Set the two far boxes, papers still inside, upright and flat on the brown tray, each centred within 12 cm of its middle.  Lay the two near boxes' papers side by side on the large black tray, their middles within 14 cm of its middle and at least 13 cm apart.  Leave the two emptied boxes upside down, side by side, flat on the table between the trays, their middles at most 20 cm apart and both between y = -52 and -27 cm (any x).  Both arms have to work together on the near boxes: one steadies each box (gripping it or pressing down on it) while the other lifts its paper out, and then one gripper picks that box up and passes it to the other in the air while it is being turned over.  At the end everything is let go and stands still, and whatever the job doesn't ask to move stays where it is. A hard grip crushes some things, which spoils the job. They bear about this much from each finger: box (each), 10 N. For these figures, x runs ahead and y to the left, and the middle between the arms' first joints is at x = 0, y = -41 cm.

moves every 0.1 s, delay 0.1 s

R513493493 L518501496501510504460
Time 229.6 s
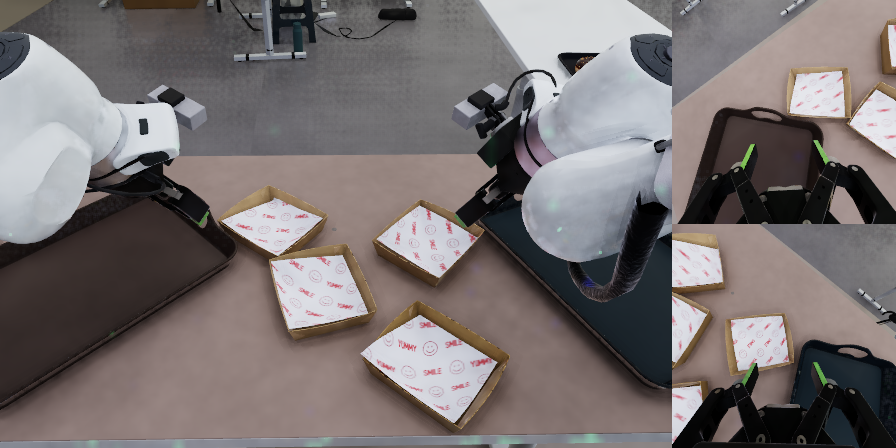C542 R556619393481586547576483563087e608511269 L444619392517586548585511449088e403508267

R527487487 L536502493502520508460
R538480480 L552504490503527509460
R538480478 L552504492503529510460
R532484482 L553504491503530511460
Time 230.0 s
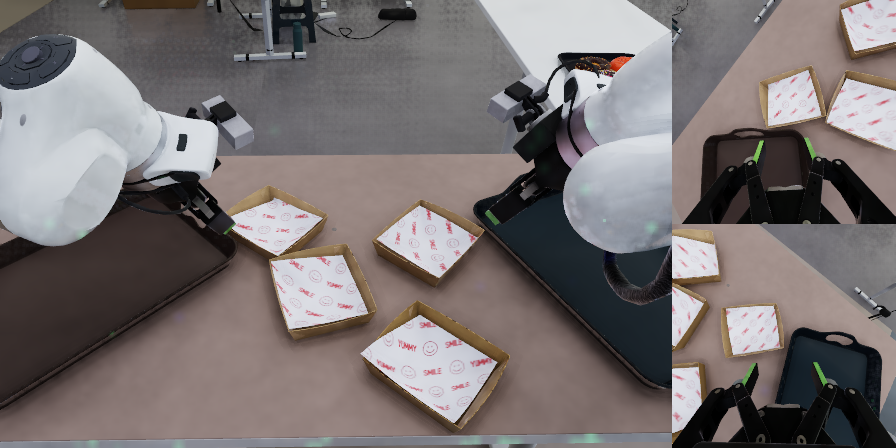C542 R567614388481586547576482563087e613512259 L460620388521587545563523426059e404508270

R527487486 L554503491503530511460
R513493493 L553503491503529511466
R504498497 L553504491503529511477
L553504491503530511487
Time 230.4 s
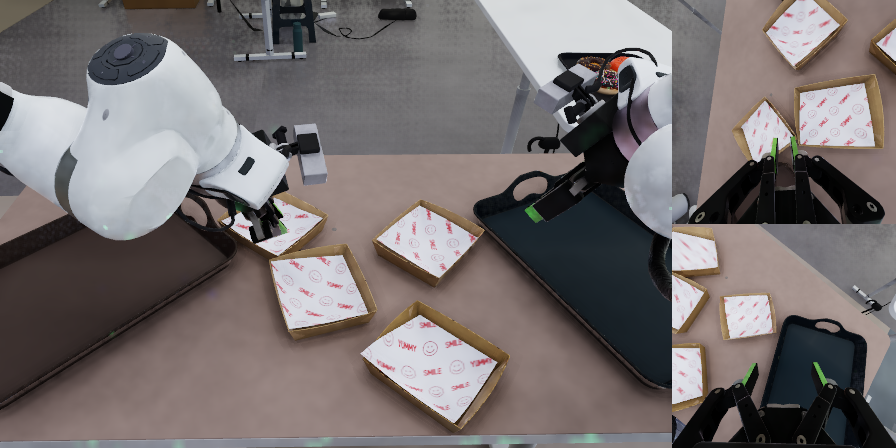C542 R576609384481586547576483563087e619515248 L483622384525589538519534408018e409509278

L554503491503530511500
L554503491503529511500
L554503491503529511500
L553507493503529511500
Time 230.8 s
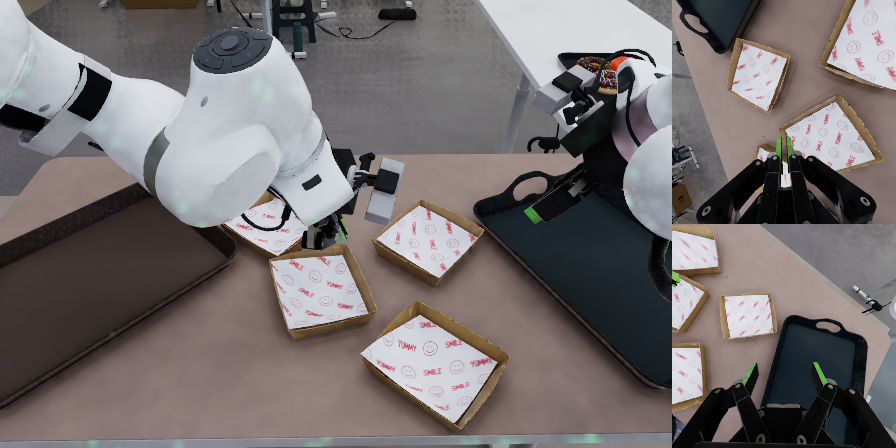C542 R576609384481586547576483563087e619515248 L506623380525592531471538412010e418512285

L552509494503528511500
L537513499502518507500
L523514502501509504500
L506509503501504502500
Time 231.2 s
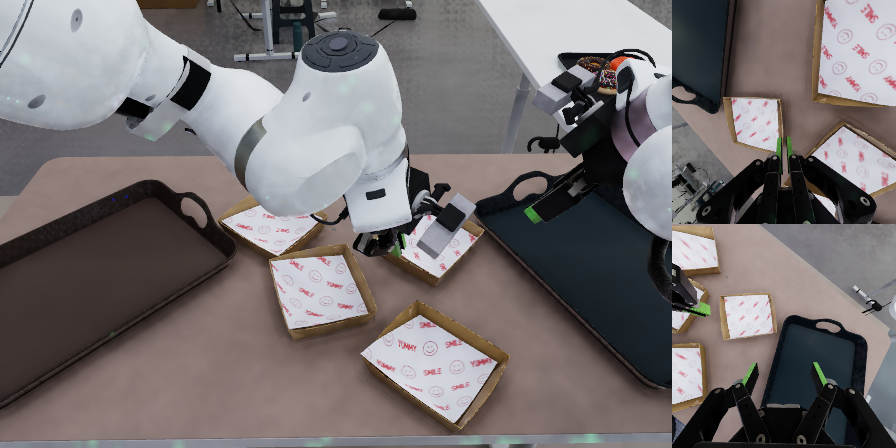C542 R576609384481586547576483563087e619515248 L524628378523594525440534428010e428516293

L503502502
L500498500
hold
hold
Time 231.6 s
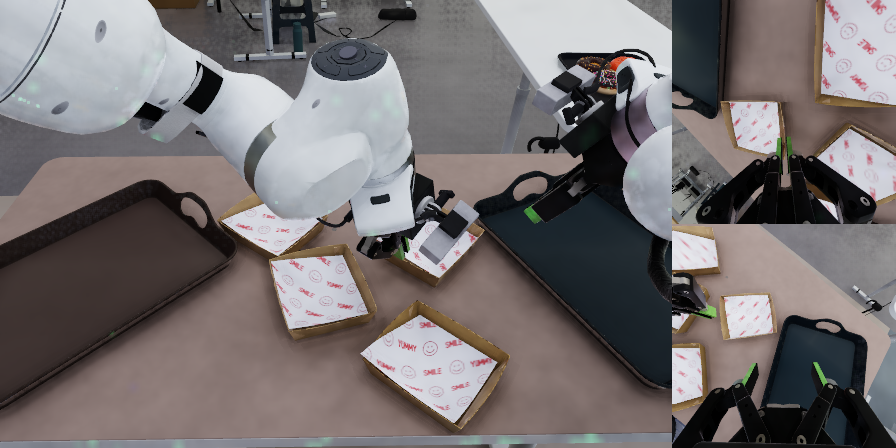C542 R576609384481586547576483563087e619515248 L525629379523594526438534430010e430518296

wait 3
L503507502
L505515504
L507519506
L507517507
L504513505
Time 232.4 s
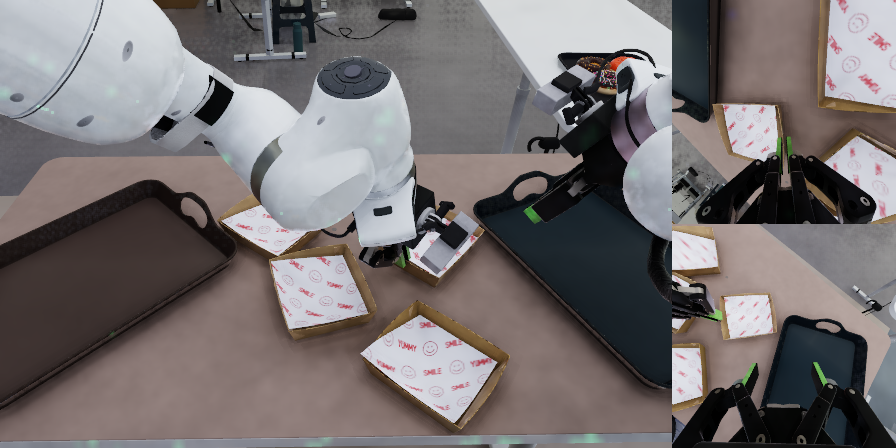C542 R576609384481586547576483563087e619515248 L527636380522594525437534430010e432520298

L503513503
L503509502
L502503501
L502498502500499500492
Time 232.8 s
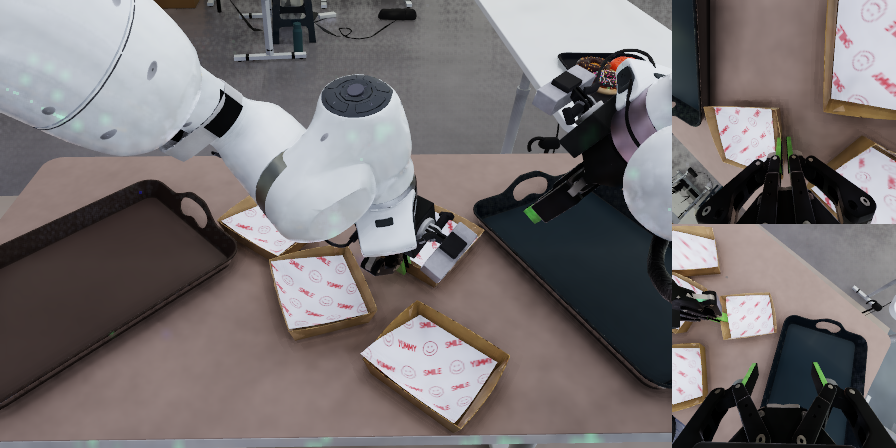C542 R576609384481586547576483563087e619515248 L527639381522594525437534430010e434522300

L502499503500499500492
L502500502500500500493
L502502501
L501490501
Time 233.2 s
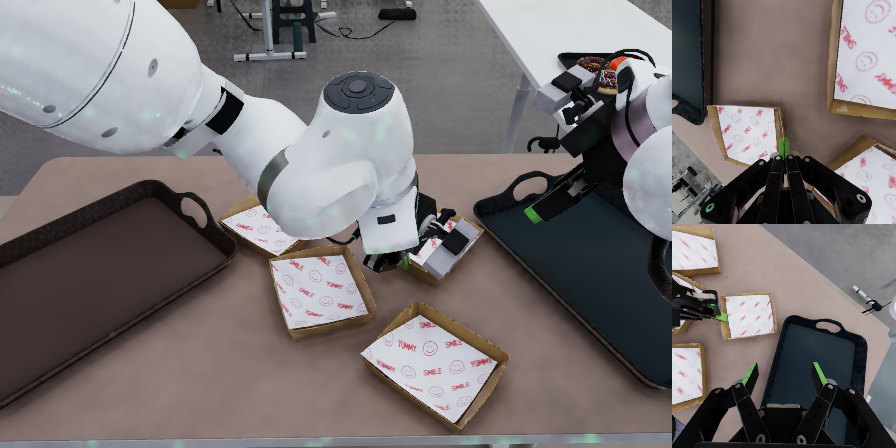C542 R576609384481586547576483563087e619515248 L527639381522594526438534429002e434522300

L501477501
L500468500
L500468499
L501474499
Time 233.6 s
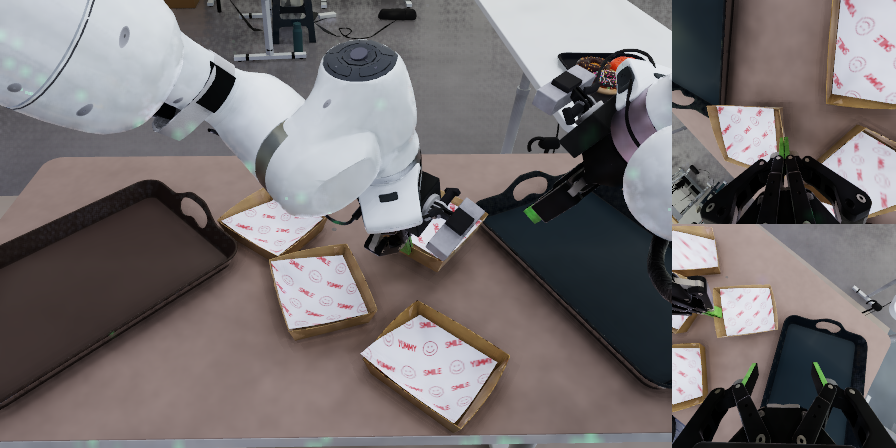C542 R576609384481586547576483563087e619515248 L528629382522594526438534429002e431519297

L501476500
L500487500
L500497500
L501503500
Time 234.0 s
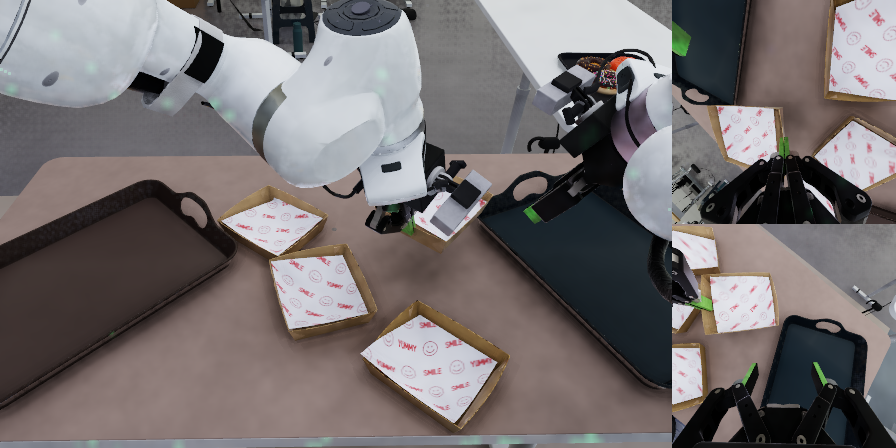C542 R576609384481586547576483563087e619515248 L527621381522594526438534429002e428517294

L502501500
hold
hold
hold
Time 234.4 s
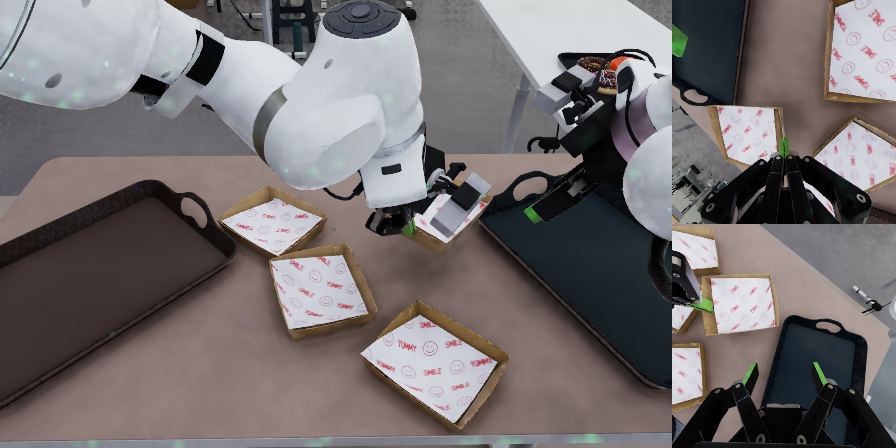C542 R576609384481586547576483563087e619515248 L528621381522594526438534429002e427516293

hold
L482500500500492500498
L462500501500483500498
L441499500501476501498
L436498498501473500498
L435499498501472500498
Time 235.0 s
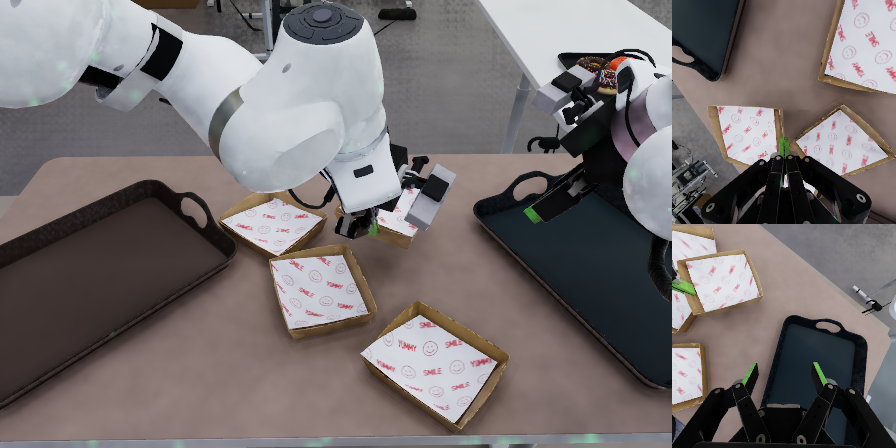C542 R576609384481586547576483563087e619515248 L511622382515594530460533415002e422513289

L435499498501473501498
L434498499501473501498
L435499498501472501498
L435499499500472500498
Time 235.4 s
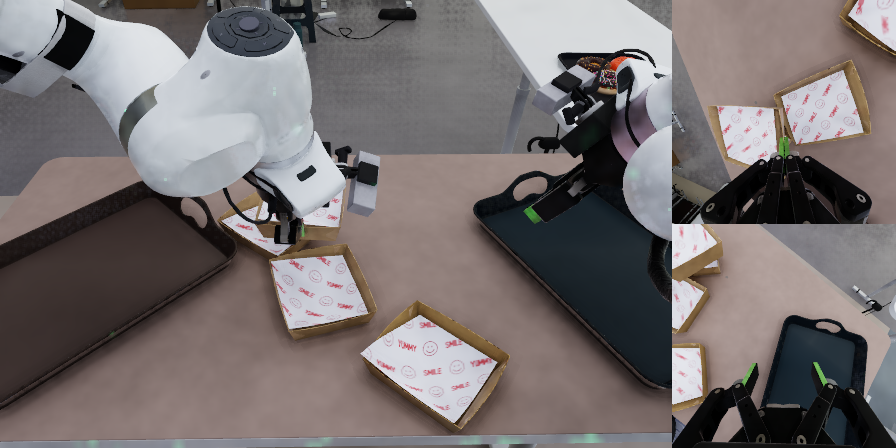C542 R576609384481586547576483563087e619515248 L480621381499594534503534406002e411509278

L436499498500473501498
L435498499501473501498
L435499498501472501498
L437501498500473500498
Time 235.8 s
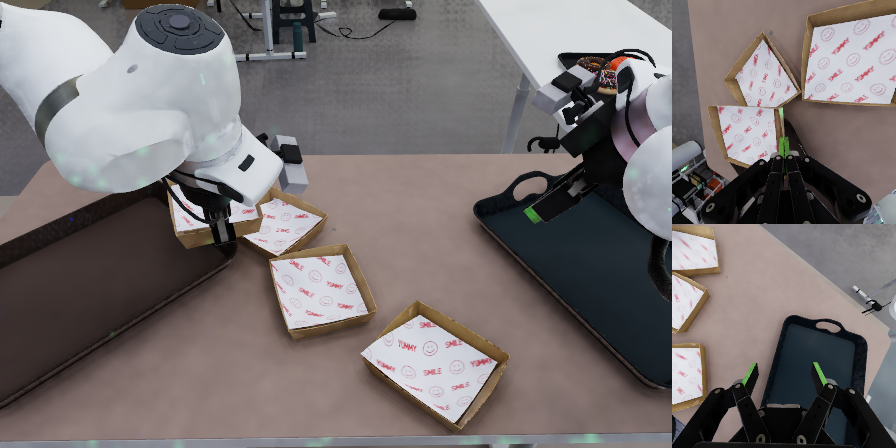C542 R576609384481586547576483563087e619515248 L453621380485594531541534415002e404508270

L437502499500473500498
L452513499501480501498
L467524498501486501498
L487534498500493500498
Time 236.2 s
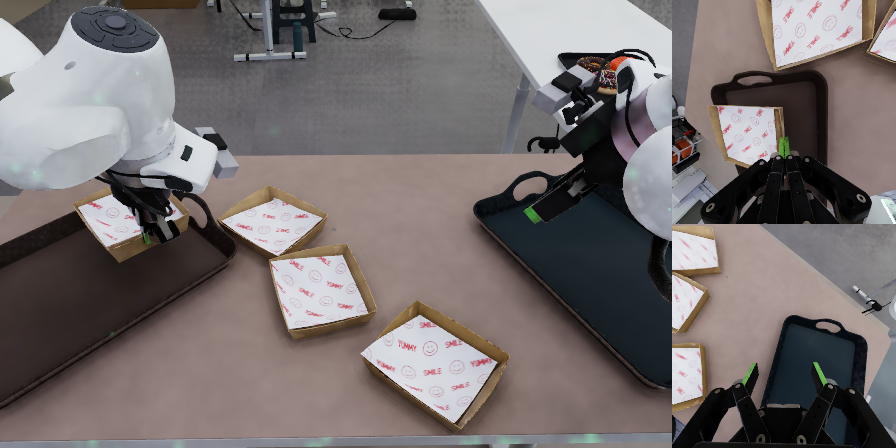C542 R576609384481586547576483563087e619515248 L433624379477594525563534431002e402508268

L494534501
L500524502
L500515501
L499504501
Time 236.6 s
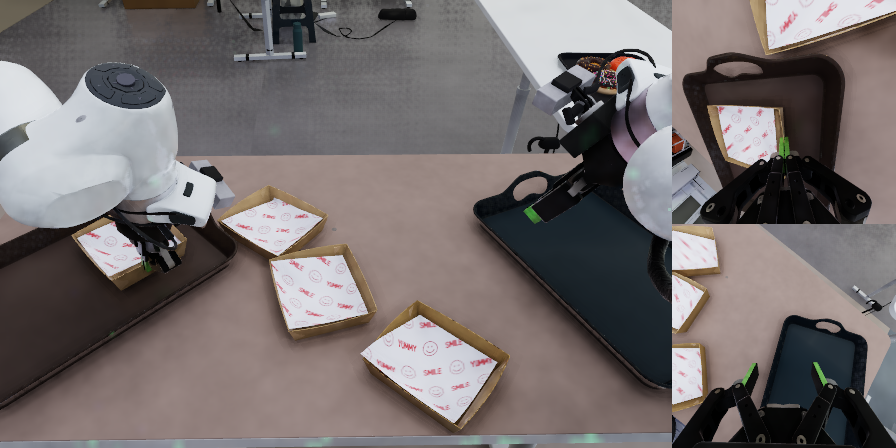C542 R576609384481586547576483563087e619515248 L431637378476594524566533433002e405508274

hold
L499501499501499500514
L499501499501499500508
L499501499500500500506
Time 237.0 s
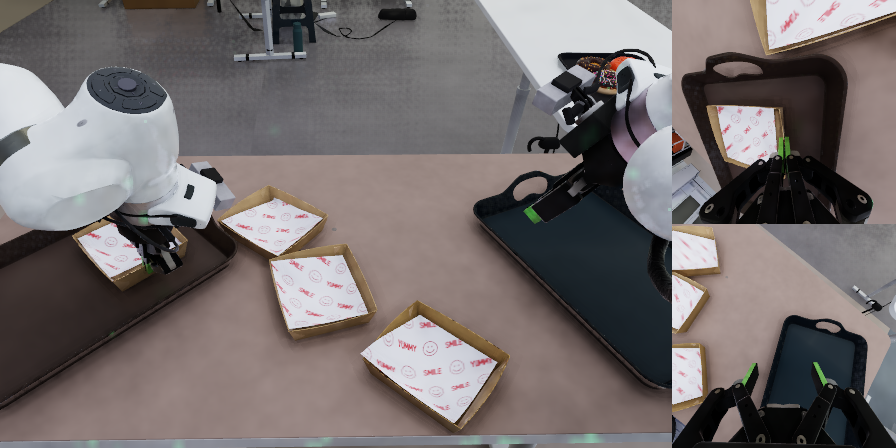C542 R576609384481586547576483563087e619515248 L431637378476594524566534433013e405508275

hold
hold
hold
hold
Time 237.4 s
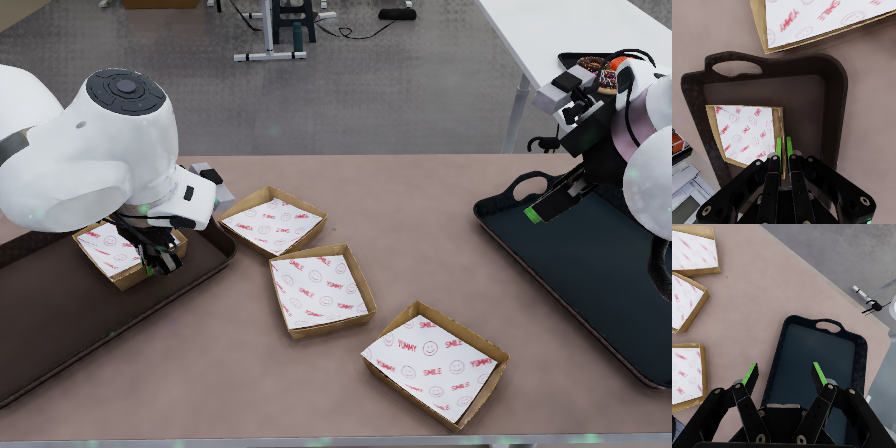C542 R576609384481586547576483563087e619515248 L431637378476594524566534433009e405508274

L504485496
L508471493
L517467507495499495500
L523476523490497490500
L528493545484497485500
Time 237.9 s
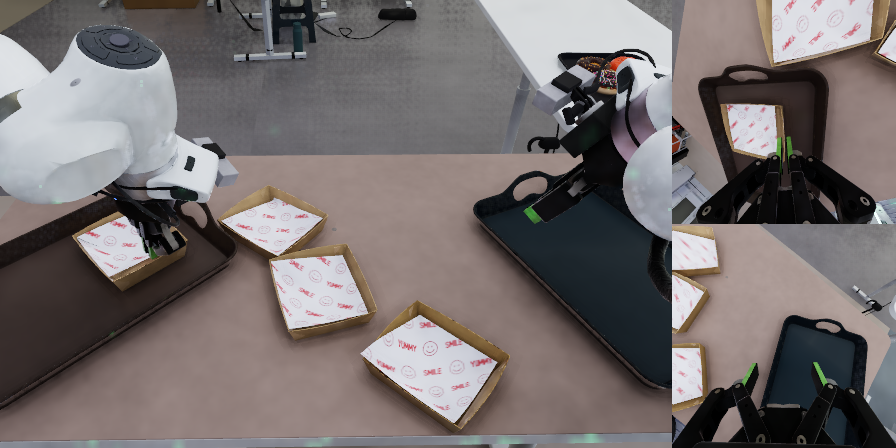C542 R576609384481586547576483563087e619515248 L436627379481596521569528433009e403509272

L532499553482497484500
L535500555482497482500
L533497555482497482500
L532499551483497483500
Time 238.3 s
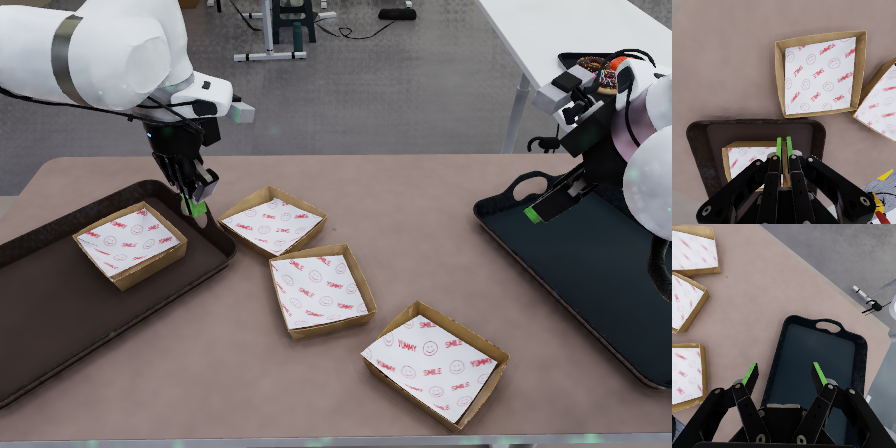C542 R576609384481586547576483563087e619515248 L448626401505600497576494435009e412514295

L530503549484497484500
L524510532489499489500
L517513517494500493500
L508507504498499498500
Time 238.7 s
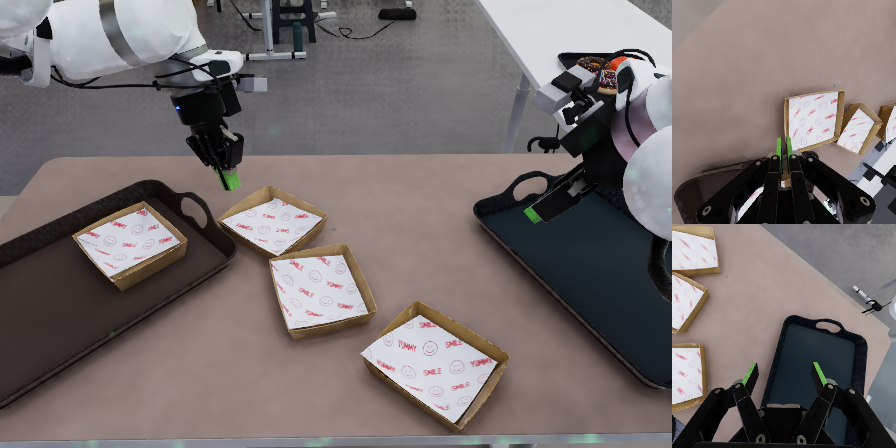C542 R576609384481586547576483563087e619515248 L458629417525595480574467441009e418527317

L503501501
hold
hold
hold
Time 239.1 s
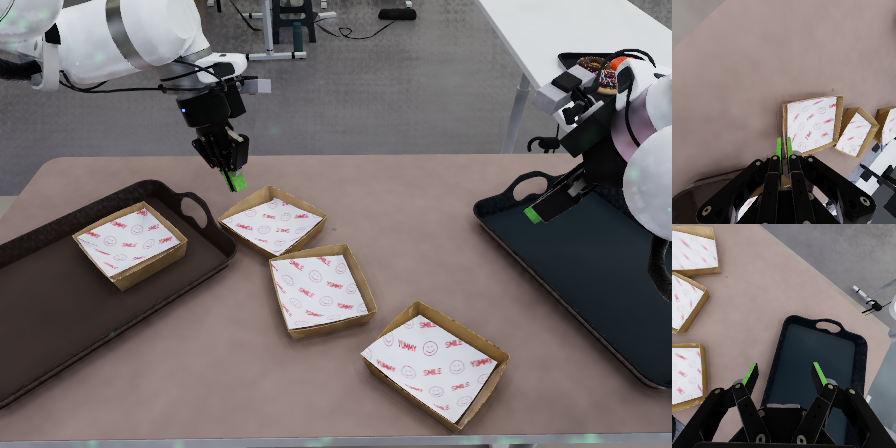C542 R576609384481586547576483563087e619515248 L459629418527594479574466442009e418529319

L500508497
L501516495
L503520495
L505517497
L504513498
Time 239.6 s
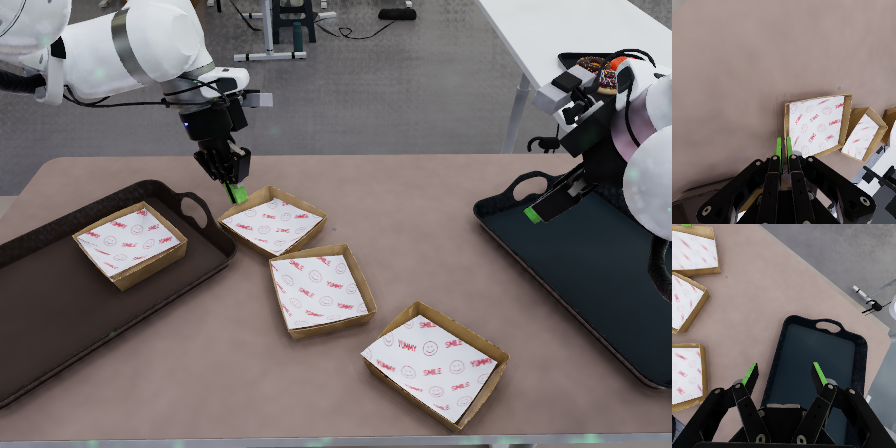C542 R576609384481586547576483563087e619515248 L460635416526594478574466442009e419529319

L502513499
L501509500
L502504501
L502500500500500499492
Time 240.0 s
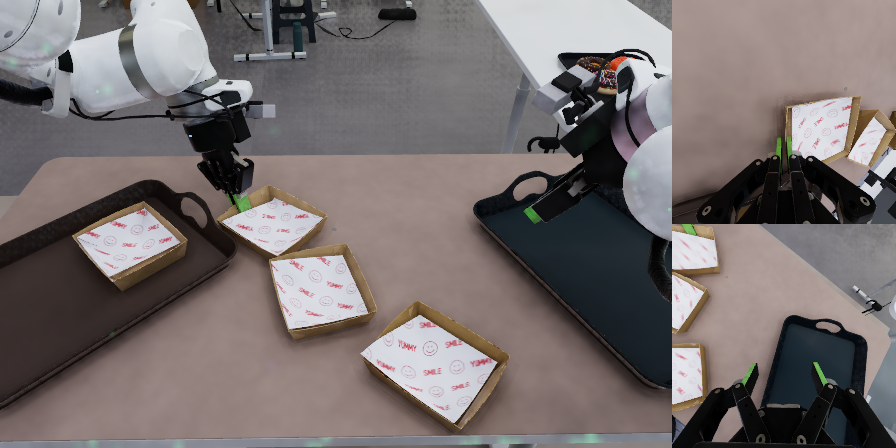C542 R576609384481586547576483563087e619515248 L460639415526594478574466442009e419530320

L503500499500500499492
L502500498500500500494
hold
L501489499
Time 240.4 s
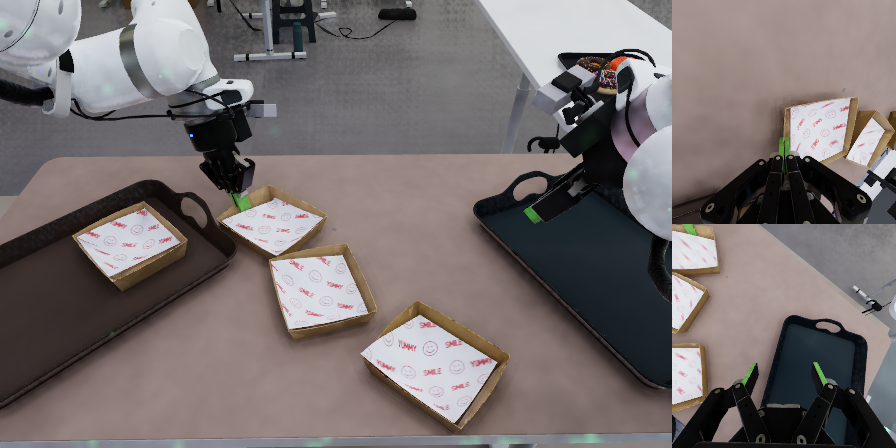C542 R576609384481586547576483563087e619515248 L461639415527594478574466442002e419530320

L500477499
L500468500
L499468499
L499474500
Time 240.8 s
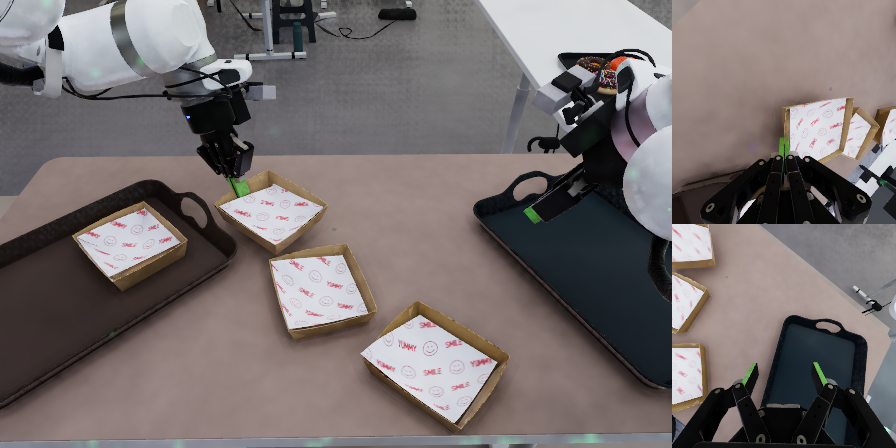C542 R576609384481586547576483563087e619515248 L461629415527594479574466442002e418527317

L499476500
L499486500
L500497500
L500503500
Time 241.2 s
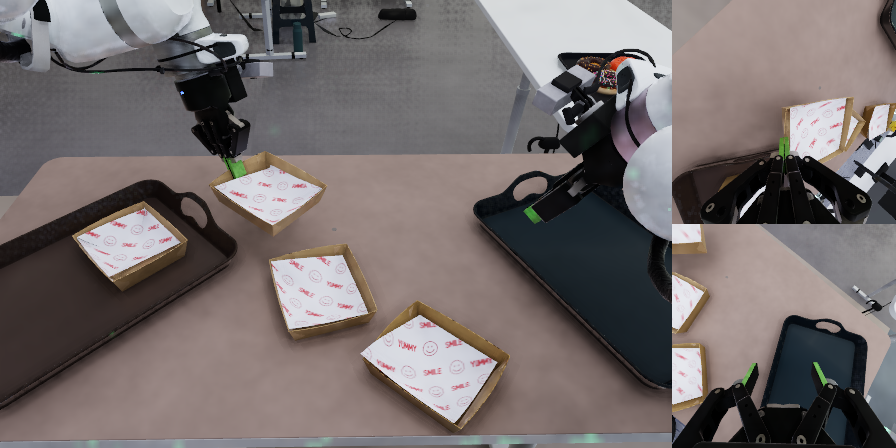C542 R576609384481586547576483563087e619515248 L461621415527594479574466442002e418526316

L501502500
hold
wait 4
L483498493
L467496485500501499498
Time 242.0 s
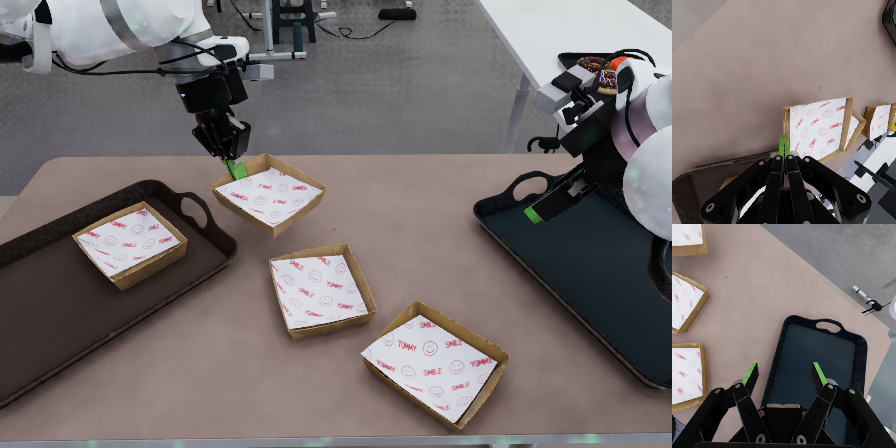C542 R576609384481586547576483563087e619515248 L461622415526594478574466442002e417525315

L448493477500502499498
L444492474500503500498
L444495473500503501498
L444495473500503500498
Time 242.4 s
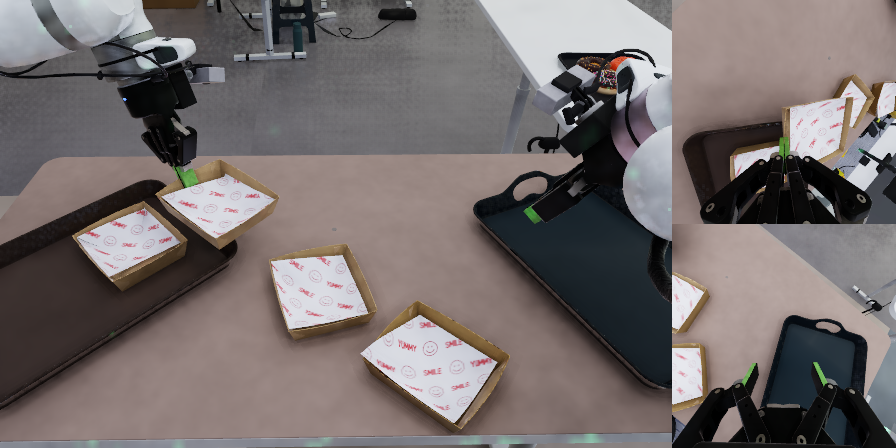C542 R576609384481586547576483563087e619515248 L440619405526594478572466440002e410518306

L443496474500503500498
L443496474500503500498
L444498473
L444499473500503500498
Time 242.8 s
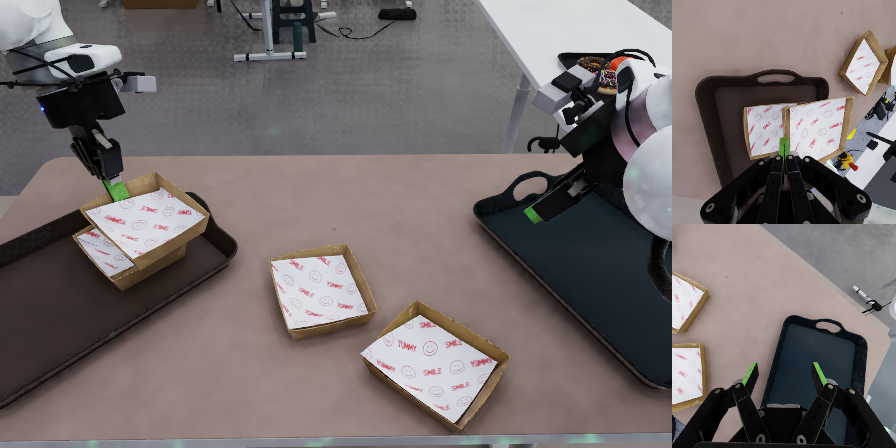C542 R576609384481586547576483563087e619515248 L414617392525594477570466438002e403513294

L443501473500503500498
L444502474500503500498
L447508475500503500498
L450512477500503500498
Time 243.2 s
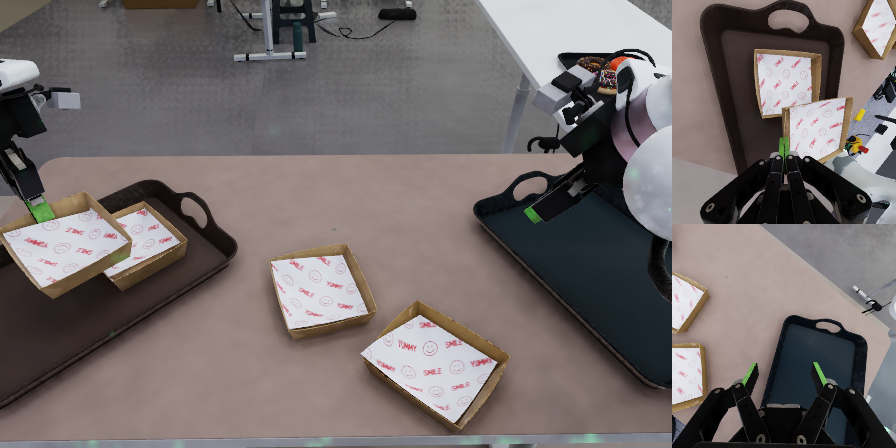C542 R576609384481586547576483563087e619515248 L393618382525594476568466435002e399511288

L466523485
L481531492
L494536498
L498534501
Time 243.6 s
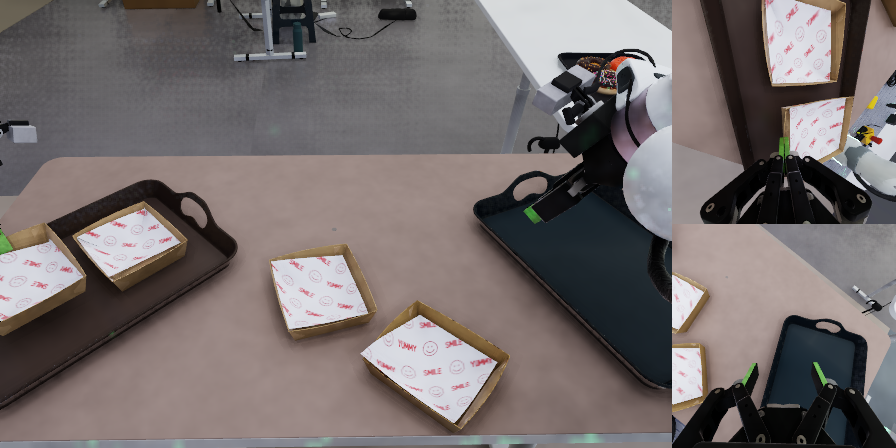C542 R576609384481586547576483563087e619515248 L381628375524594476567466434002e397511288

L499523502
L499515501
L499505501
L500502501
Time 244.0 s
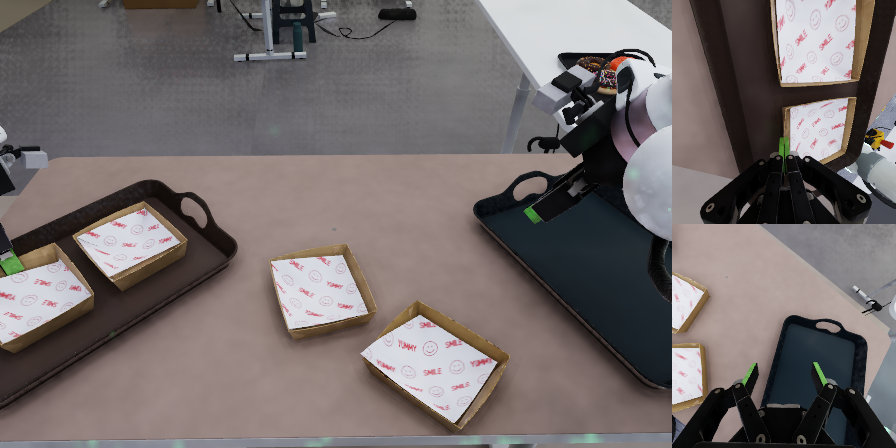C542 R576609384481586547576483563087e619515248 L381637376524594476567466434002e397512293

L500501501500501500514
L500501501500501500508
L499501501500500500506
hold
